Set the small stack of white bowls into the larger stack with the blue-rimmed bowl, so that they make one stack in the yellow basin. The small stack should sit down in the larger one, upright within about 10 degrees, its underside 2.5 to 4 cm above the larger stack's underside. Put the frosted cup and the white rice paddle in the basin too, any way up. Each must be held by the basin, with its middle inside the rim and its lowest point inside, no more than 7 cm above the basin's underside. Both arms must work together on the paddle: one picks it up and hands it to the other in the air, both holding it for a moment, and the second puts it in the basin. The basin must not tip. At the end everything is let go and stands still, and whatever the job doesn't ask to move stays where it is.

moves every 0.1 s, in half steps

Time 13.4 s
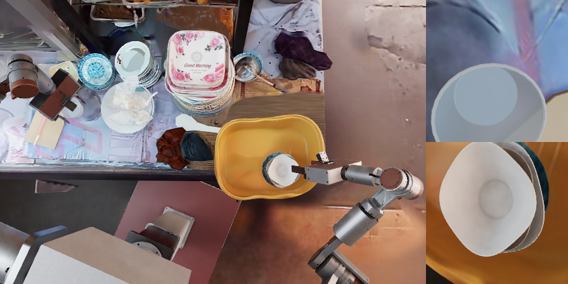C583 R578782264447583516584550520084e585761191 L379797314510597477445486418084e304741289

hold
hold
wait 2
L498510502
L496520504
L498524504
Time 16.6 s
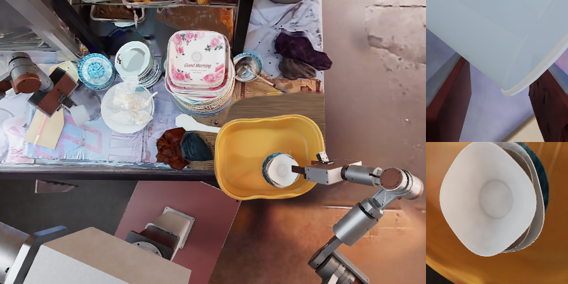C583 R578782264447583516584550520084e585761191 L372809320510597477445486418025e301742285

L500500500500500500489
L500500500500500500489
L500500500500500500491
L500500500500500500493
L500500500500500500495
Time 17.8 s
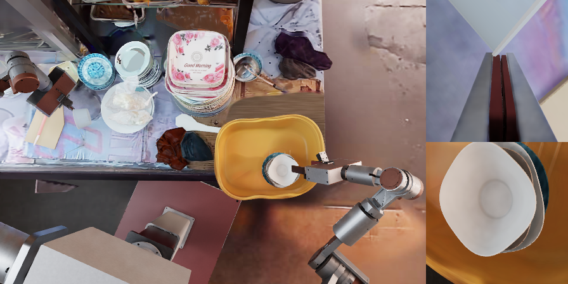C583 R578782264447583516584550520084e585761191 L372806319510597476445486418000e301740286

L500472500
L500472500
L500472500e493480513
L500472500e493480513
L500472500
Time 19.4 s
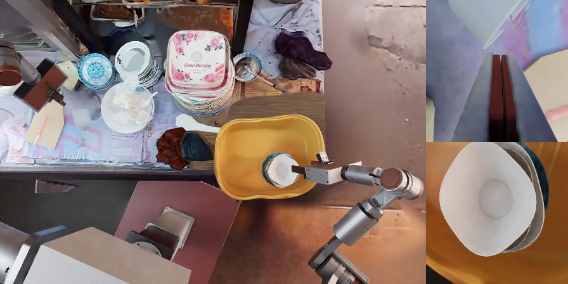C583 R578782264447583516584550520084e585761191 L372788319510597476444486418003e300733292

L508506495500516502509
L514508495500524500516
L515510494500528500514
L517510494500530502518
L515510494500528502514
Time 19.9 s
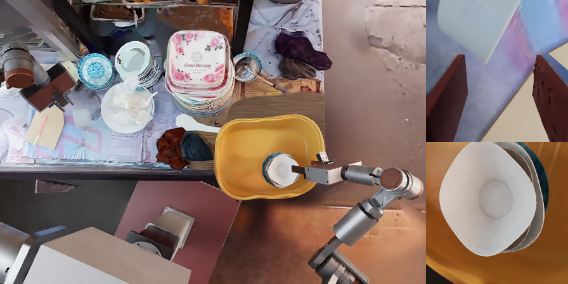C583 R578782264447583516584550520084e585761191 L375791318503597475427485434033e305734295

L510506497502518500500
L510506495500516500514
L512508495500520502514
L512506497500518502500
L506504497500510500500
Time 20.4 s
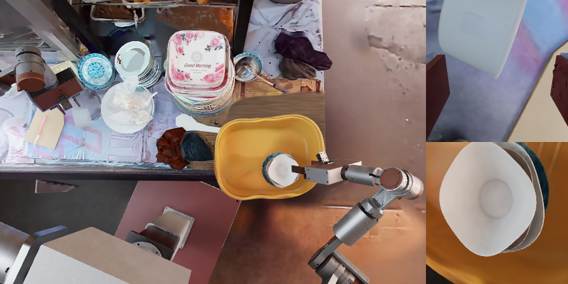C583 R578782264447583516584550520084e585761191 L378792316498597475417484447049e309735298

L506504497500510500514e501492508
L506506497500514500514e505492512
L508504499500514500500
L508504497500512500500
L506504497500510500500
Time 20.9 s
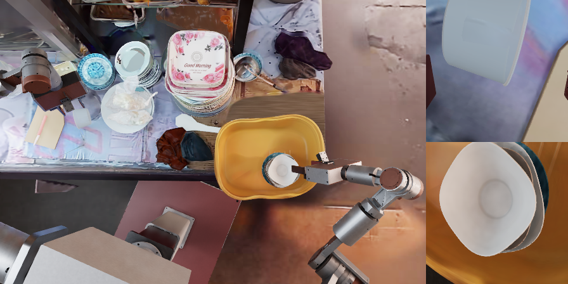C583 R578782264447583516584550520084e585761191 L380794316495597475411484456063e311735300

L506504497500510502513
L506502497500508502513
L504502498500508500500
L504504500500508500500
L504502500500508500500
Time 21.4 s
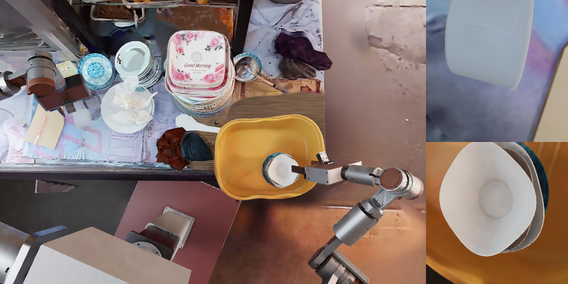C583 R578782264447583516584550520084e585761191 L381795315492597476408484463076e313735301

L504502498500508500500e499490508
L504502498e499488508
L502502500500506500500
L502502500500506500500
L504502500500506500508
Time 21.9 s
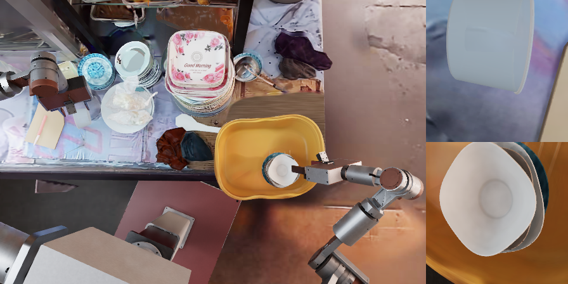C583 R578782264447583516584550520084e585761191 L381795315491597476406483469079e314734302

L504502498500506500508
L504502498500506500500
L504502500500506500500
L504502500500506500500
L502502498500506500500
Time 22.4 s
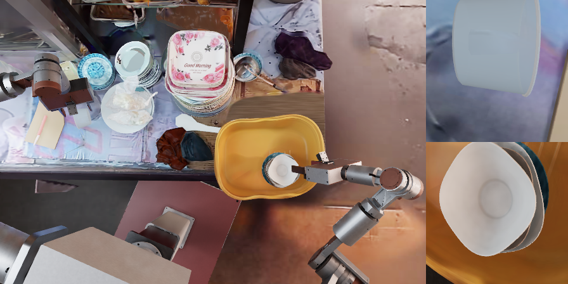C583 R578782264447583516584550520084e585761191 L382796314490597477405484474084e315734303

Le499490506
Le499490506
hold
hold
hold
L500510498
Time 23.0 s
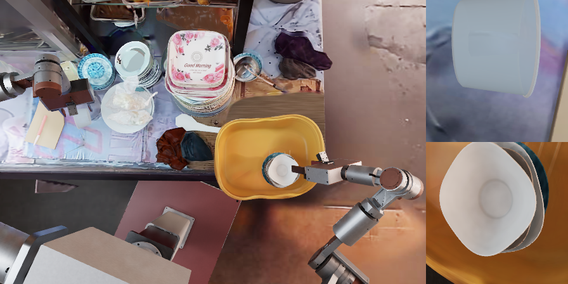C583 R578782264447583516584550520084e585761191 L383796314489597477405484475084e315733303

L500518496
L500514498
L500512498500500500495
L500516496500500500495
L498514496500500500495
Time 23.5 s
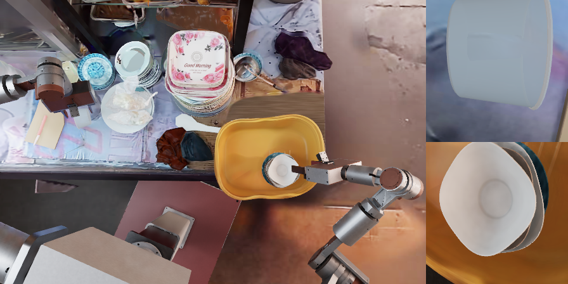C583 R578782264447583516584550520084e585761191 L382800313490597477405484474079e315735302

L498514496500500500493
L500514498500500500494
L500512498e498494502
L500510498e496494502
L498508498
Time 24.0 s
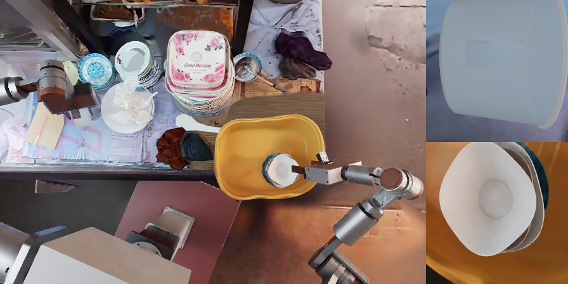C583 R578782264447583516584550520084e585761191 L383803312490597477405484475072e314735302

L498508498
L500508498
L500508498
L500506498
L498506498
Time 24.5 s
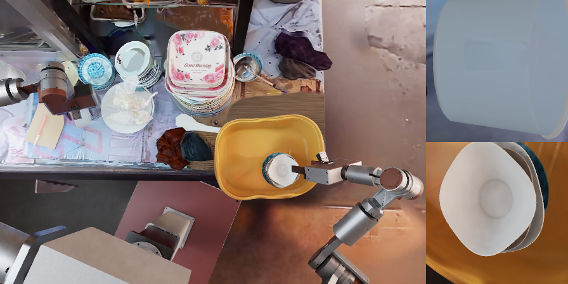C583 R578782264447583516584550520084e585761191 L382805312490597477405484474072e314735301

L498506500
L500504500500502500495
L500504498500500500495
L500504498
L500506498
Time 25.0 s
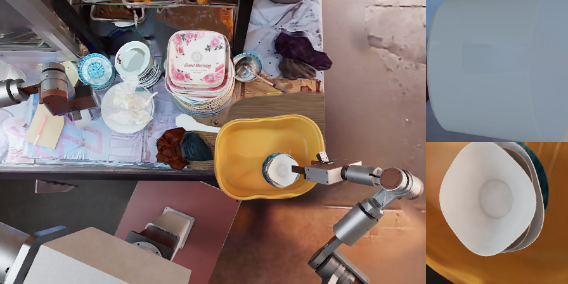C583 R578782264447583516584550520084e585761191 L382806312490597477405484475067e314736301

L500506500
L498504500
L500504498
L500504498
L498504500
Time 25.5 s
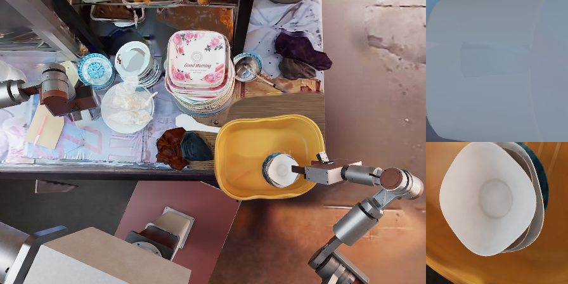C583 R578782264447583516584550520084e585761191 L382807312490597477405484474067e313736300

L498504500
L500502498500502500495
L500502500500502500495
L500500500500500500493
L500500500500500500493
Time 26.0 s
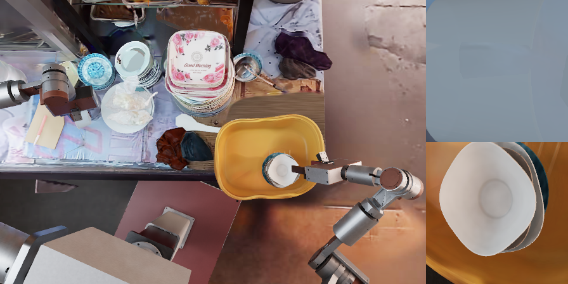C583 R578782264447583516584550520084e585761191 L382808311489597477405484475058e313736300

L500500500500500500493
L500500500500500500493
L500500500500500500493
L500500500500500500493
L500500500500500500493
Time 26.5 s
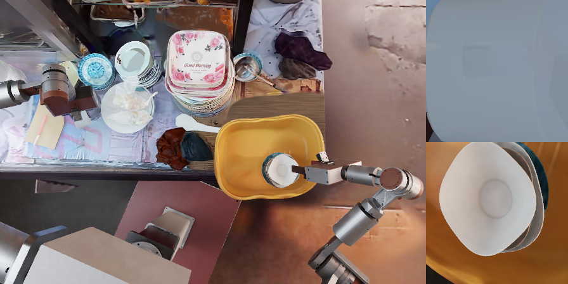C583 R578782264447583516584550520084e585761191 L382808311489597477405484475048e313736300

L500500500500500500495
L500500500500500500495
L500500500500500500506
hold
hold
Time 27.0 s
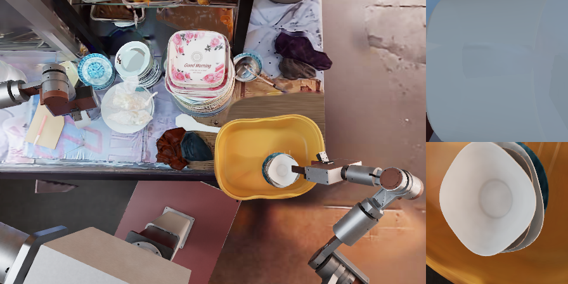C583 R578782264447583516584550520084e585761191 L382808311489597477405484475048e313736300

hold
L500490500
L500478500
L500474500
L500474502
L500474500
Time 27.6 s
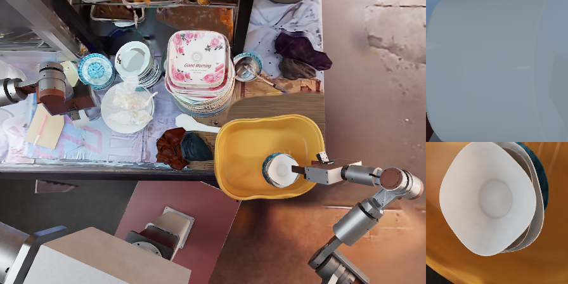C583 R578782264447583516584550520084e585761191 L382802311490597477405484475048e313735301

L500472500
L500472500
L500474500
L500486500
L500496502
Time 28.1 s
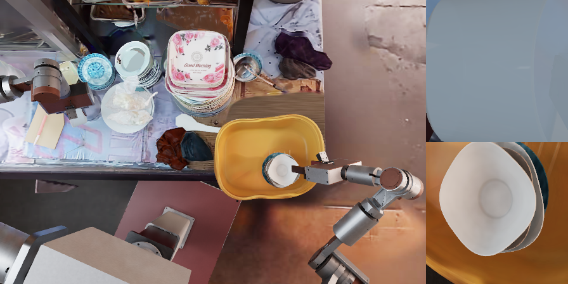C583 R578782264447583516584550520084e585761191 L382797311490597477405484475048e314733303

hold
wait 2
L519496488498500498500e513506505
L568484457489500495500e548520515
L622464421479502490500e595530526
L653438391475508489500e632532532
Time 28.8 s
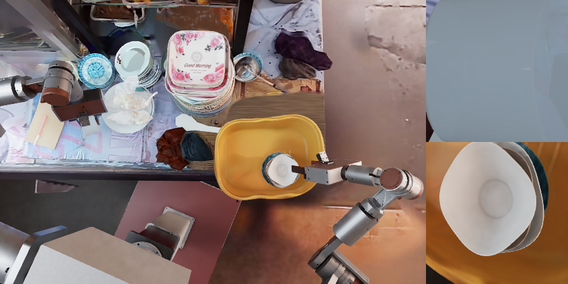C583 R578782264447583516584550520084e585761191 L399791299493594467404485476048e327736306

L656416375475514493500e656522534
L639404373477518496500e666506529
L610402382482522500500e659492521
L573420408488520503500e626486511
L540448443494514503500e581486504
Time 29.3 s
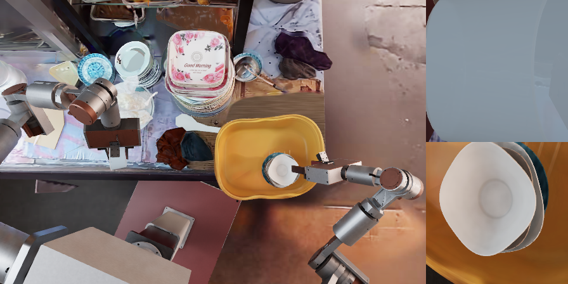C583 R578782264447583516584550520084e585761191 L428769270488587453402483494048e363737312

L514480478e530494501
L502496496
hold
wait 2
L516504500500494500500e508502497
L560510498500482498500e527506493
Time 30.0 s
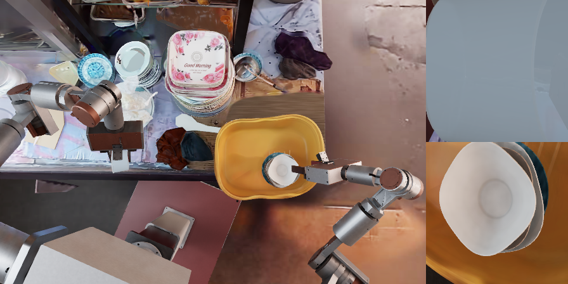C583 R578782264447583516584550520084e585761191 L432768269488587452402482491048e369737311

L612518498498466496500e553510486
L661524499496452496500e576512478
L693528500495444494500e595510468
L707530502495440494500e602508461
L718532503496438496500e612502452
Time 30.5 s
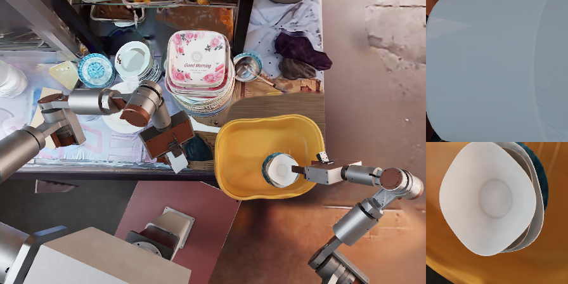C583 R578782264447583516584550520084e585761191 L480776270517585450418484445048e390739304

L710530504496440496500e611496446
L687528502496446496500e601492445
L659528505498454498500e589488448
L633518498500462498500e575486452
L594514498500472498500e554488462
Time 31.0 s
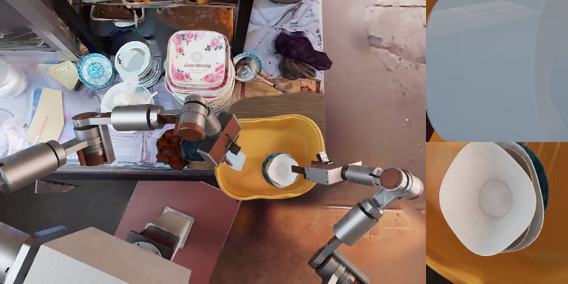C583 R578782264447583516584550520084e585761191 L523783271539584461450484415048e414737292

L554504496500486498500e530492479
L520502498e511496491
hold
hold
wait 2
L500512502
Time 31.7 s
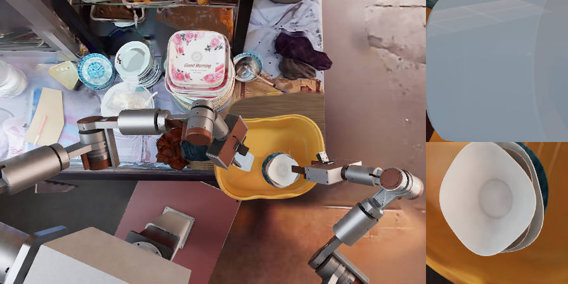C583 R578782264447583516584550520084e585761191 L528784271541583463453484413048e417736289

L500522502
L500526500
L500526500
L500528498
L500528498
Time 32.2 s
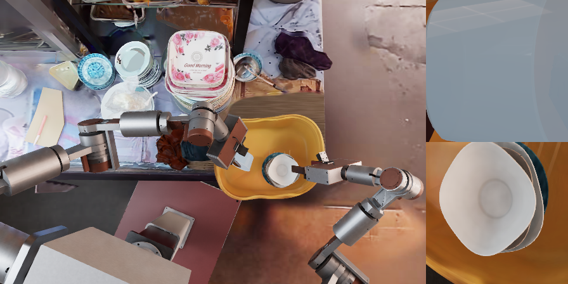C583 R578782264447583516584550520084e585761191 L528791271541583463454484413048e417739287

L500526500
L500526500
L500526500
L500526498
L500526500e499516486
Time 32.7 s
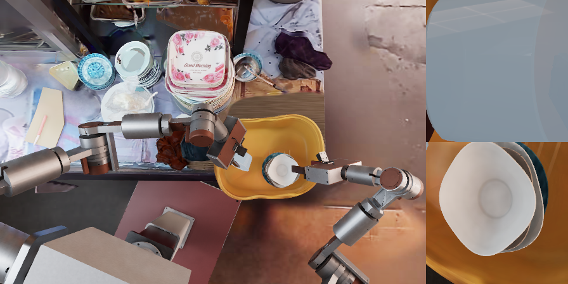C583 R578782264447583516584550520084e585761191 L528798271541583463454484413048e416741286

L500526500e500516484
L500522498
L498518498
L500514500
L500514500
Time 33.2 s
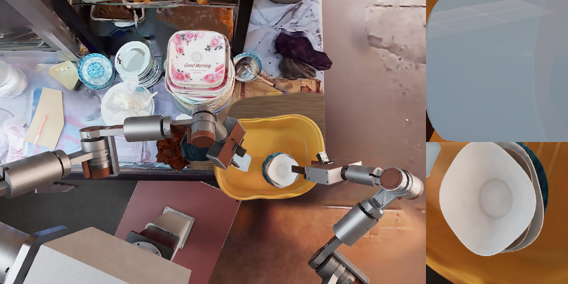C583 R578782264447583516584550520084e585761191 L528803271541583463454484413048e417743283

L500514498
L500514498
L500512500
L500512500
L500508500500500500523
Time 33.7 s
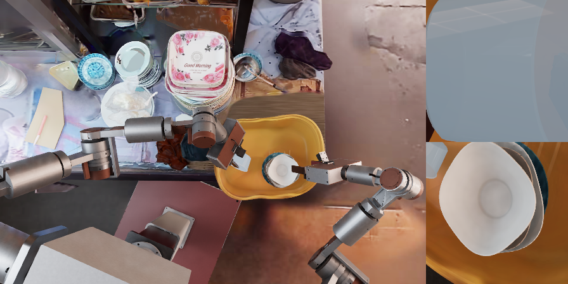C583 R578782264447583516584550520084e585761191 L528806271541583463454484413054e417744282

L500502500500500500523
L502500500500500500508
hold
hold
hold
L496490502
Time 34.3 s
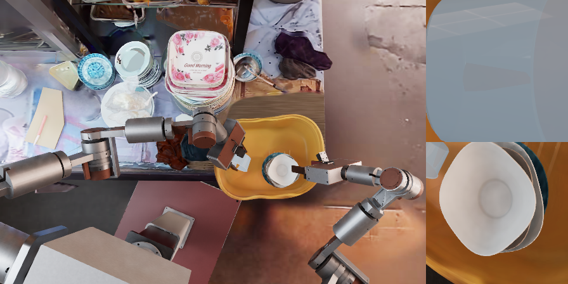C583 R578782264447583516584550520084e585761191 L528806271541583463454484413070e417744282

L491480507
L491476507
L489476509
L491476509
L491476509
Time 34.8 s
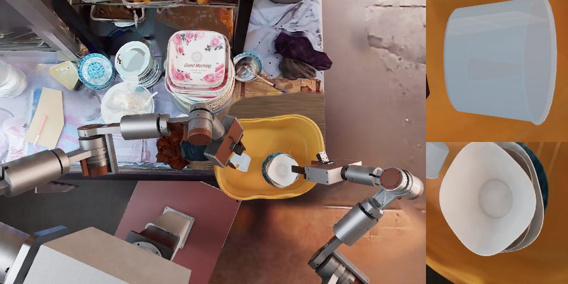C583 R578782264447583516584550520084e585761191 L526800273541583463453484413070e415743285

L491474509
L493474507
L495474507
L494474505
L496472504
